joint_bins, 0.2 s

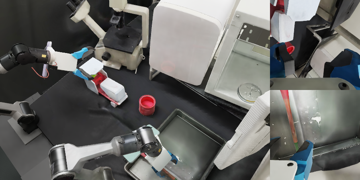R joints -30 61 -52 3 67 19, 201 -407 117, 31 -16 -94, 94 -8 33, 55. L joints -18 59 -64 -3 50 15, 330 113 245, 77 -31 -56, 64 36 68, 110. Camera -164 -541 1124, 46 38 -80, 64 -77 0

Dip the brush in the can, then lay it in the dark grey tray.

128 134 127 127 128 126 95 127 128 128 128 130 124 190
